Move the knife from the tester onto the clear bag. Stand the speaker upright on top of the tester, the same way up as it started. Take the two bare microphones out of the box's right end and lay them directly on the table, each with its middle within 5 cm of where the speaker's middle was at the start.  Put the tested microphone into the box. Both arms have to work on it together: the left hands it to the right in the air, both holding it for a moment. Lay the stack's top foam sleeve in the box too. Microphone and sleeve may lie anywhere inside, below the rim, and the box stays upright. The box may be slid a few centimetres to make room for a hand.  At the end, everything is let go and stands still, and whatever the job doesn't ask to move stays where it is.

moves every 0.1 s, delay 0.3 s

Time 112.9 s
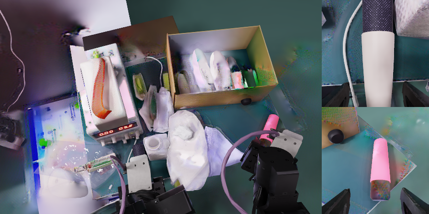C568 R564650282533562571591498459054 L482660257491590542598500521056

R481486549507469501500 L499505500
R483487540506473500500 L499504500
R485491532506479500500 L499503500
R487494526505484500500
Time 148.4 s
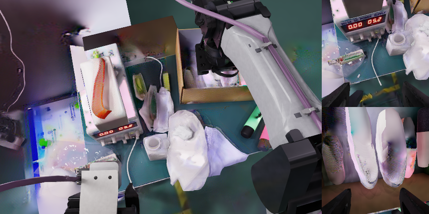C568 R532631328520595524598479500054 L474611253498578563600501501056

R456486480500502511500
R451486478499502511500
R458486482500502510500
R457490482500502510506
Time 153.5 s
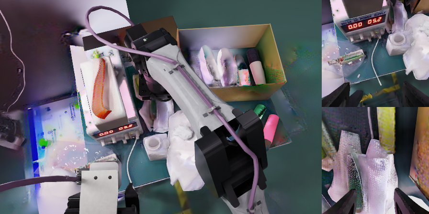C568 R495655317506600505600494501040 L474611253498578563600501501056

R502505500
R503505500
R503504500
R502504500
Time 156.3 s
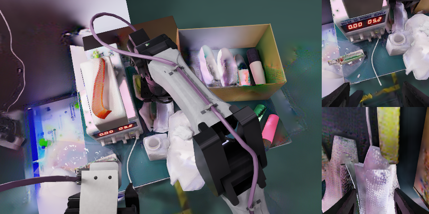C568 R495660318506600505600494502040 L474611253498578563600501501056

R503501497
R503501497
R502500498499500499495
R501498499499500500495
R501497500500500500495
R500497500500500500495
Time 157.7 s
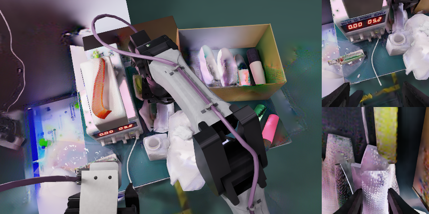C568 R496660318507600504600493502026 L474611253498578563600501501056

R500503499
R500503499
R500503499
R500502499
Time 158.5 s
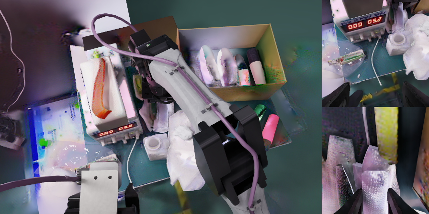C568 R496660318506600505600494502026 L474611253498578563600501501056

R500460500508499502500
R499440500512499504500
R498424502516500505500
R497416504518500506500
R498420501517500504500
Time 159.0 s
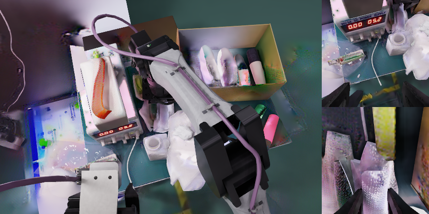C568 R497658317506600505600494502026 L474611253498578563600501501056

R500441498512500502500
R501460497509500500500
R501475499506501499500
R501480501505501499500
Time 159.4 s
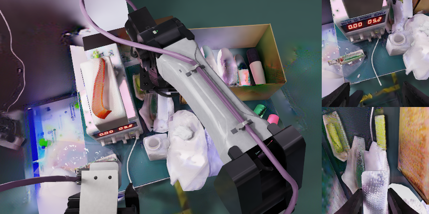C568 R496636318500598520600500502026 L474611253498578563600501501056

R501482501505501500500
R500481502505501501500
R499481502505501501500
R499481502505501501500
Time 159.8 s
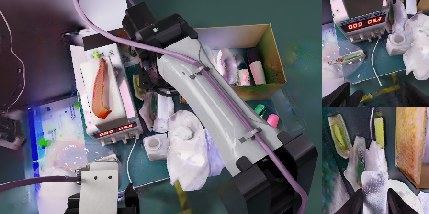C568 R496633317501598522600499503026 L474611253498578563600501501056

R499482502505501501500
R499485502504501501500
R499490503503501501500
R500497502
R500502500
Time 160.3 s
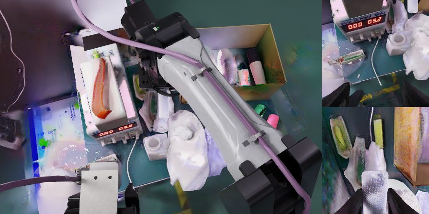C568 R496630317501597524600498502026 L474611253498578563600501501056

R500503500
R500503500
R500503499
R500503500
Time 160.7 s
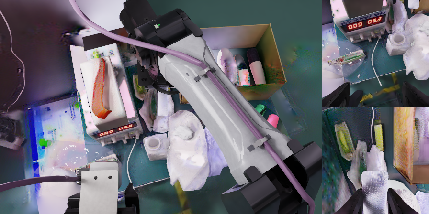C568 R496627317500596527600499502026 L474611253498578563600501501056

R500503500
R500503500
R500503500
R500503500
R512502509501500499500
R524502519502500498500
R531501526504499497500
R539501532505499496500
R539501534505499496500
R536501533505498496500
R534502534506497496500
R535505535505497496500
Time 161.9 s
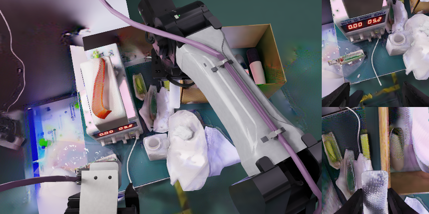C568 R506627323503596529600497499026 L474611253498578563600501501056

R535508534505497496500
R536508534504497495500
R537507532504497495500
R536506531504497495500
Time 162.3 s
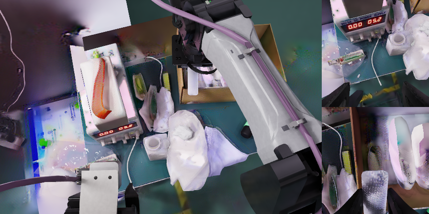C568 R517625331505594534600495498026 L474611253498578563600501501056

R539507527503497494500
R542508524502497493500
R541509522502497493500
R543510518501497492500
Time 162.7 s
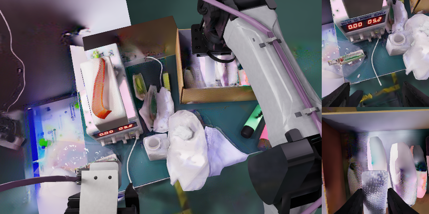C568 R529625339509592538600491498026 L474611253498578563600501501056

R544511515500497491500
R543511514499497491500
R544517512498497491500
R545522511497498491500
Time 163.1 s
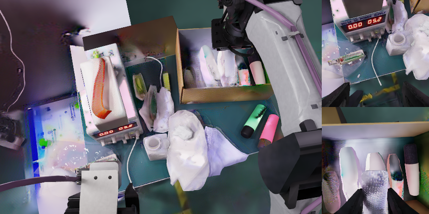C568 R542625344514591539599486498026 L474611253498578563600501501056

R535521508497498493500
R529533507495498495500
R524544505493498496500
R521556504491499497500
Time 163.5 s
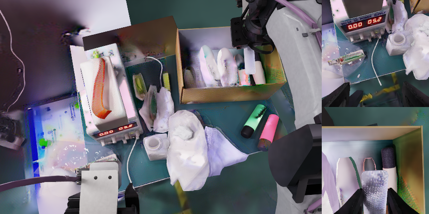C568 R555627346521590538598478498026 L474611253498578563600501501056

R520562503490499498500
R515548503493499498500
R511541502493500499500
R508536502493500499500
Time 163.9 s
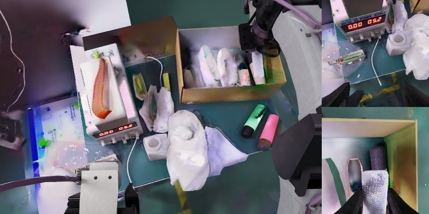C568 R562635346524591534597475499026 L474611253498578563600501501056

R508534503494500499500
R509531501495500499500
R509523499496500499500
R508517500
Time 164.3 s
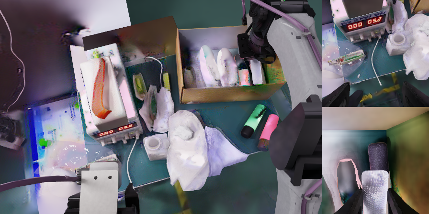C568 R564646347524593528597475500026 L474611253498578563600501501056

R507516500
R506516500
R506516500498500500514
R506516499498500500512
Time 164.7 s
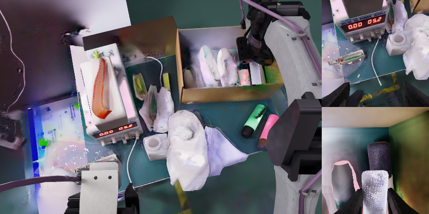C568 R565649347525593526597475500026 L474611253498578563600501501056

R505515499498500500506
R503512498
R500507499
R499502500
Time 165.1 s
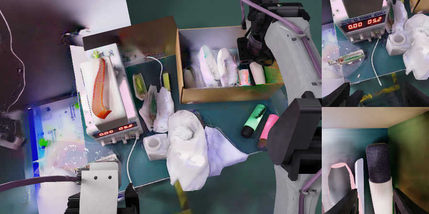C568 R566651347525593526597474500038 L474611253498578563600501501056

hold
hold
R498492498
R497485497
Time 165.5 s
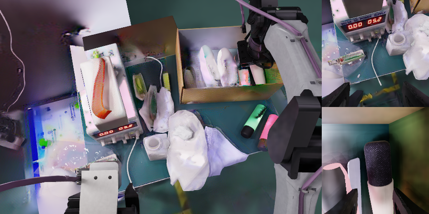C568 R567653347525594525597474500037 L474611253498578563600501501056

R493466492504498500500
R489447487508497500500
R487430484512497501500
R485414489517497501500
R486430498515497501506
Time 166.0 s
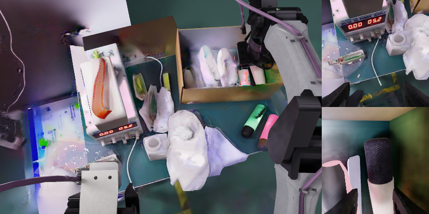C568 R567653345525594523597474501037 L474611253498578563600501501056

R486444491513497505506
R485457481511496509500
R483459468511495514509
R481447466515495518509
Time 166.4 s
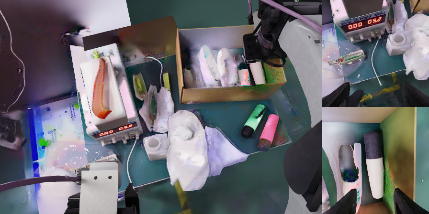C568 R564634340524591533597474500041 L474611253498578563600501501056

R480441469518494520513
R481442470519495521509
R484459482514496516505
R487473494510496511500
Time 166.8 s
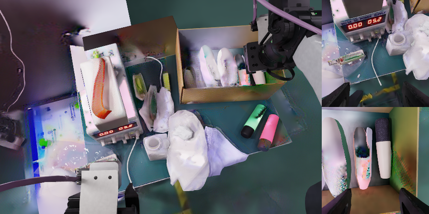C568 R560627328513591538599484503053 L474611253498578563600501501056

R489484504507497507500
R493490503504498505500
R495490502504499504500
R496490501504500503500
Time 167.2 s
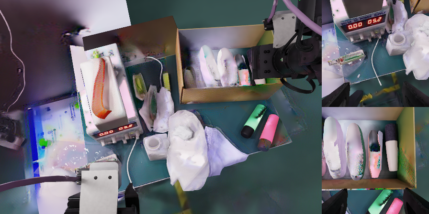C568 R557617322501587548600496505059 L474611253498578563600501501056

R497490501503500502500
R498491500
R499490500
R500491500
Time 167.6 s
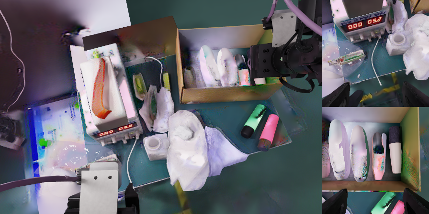C568 R556617323498587549600499506059 L474611253498578563600501501056

R500493500
R500496501
hold
hold
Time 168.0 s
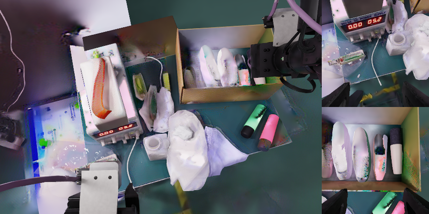C568 R556616322497586551600500506059 L474611253498578563600501501056

hold
hold
hold
R500502499
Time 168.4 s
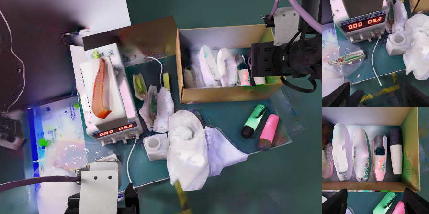C568 R556615323497586551600500506059 L474611253498578563600501501056

R500503499
R500503499
R500503499
R500502500
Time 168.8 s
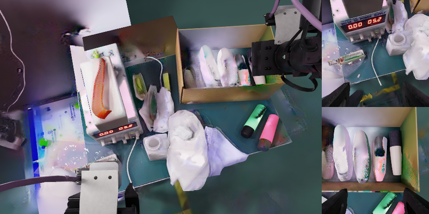C568 R556614323497585552600500506059 L474611253498578563600501501056

R500502499
R501502499
R501502500
R501502500
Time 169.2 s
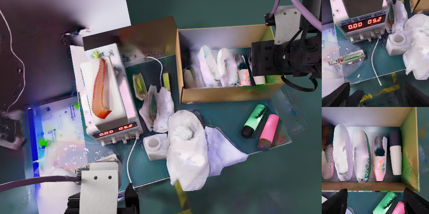C568 R556614323497586552600500506059 L474611253498578563600501501056

R500502500
R500502500
R500502500
R501502500
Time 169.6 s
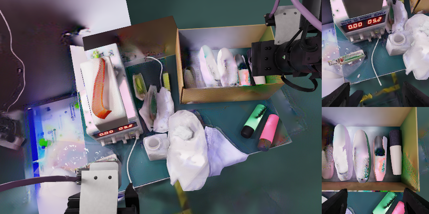C568 R556614323497586552600500506059 L474611253498578563600501501056

done
